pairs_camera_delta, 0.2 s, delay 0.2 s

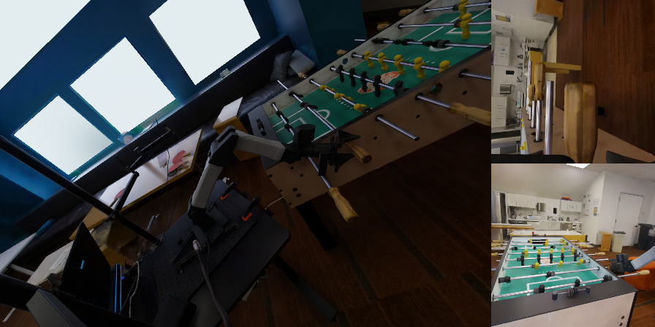R 403 -66 722, 94 7 -33, 13 82 56, 73. Camera 613, -52 -69 -51

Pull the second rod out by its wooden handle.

position x=+1 y=+3 z=+9 rotation rx=+0.4 ry=+0.4 rz=+0.5 grip=-54
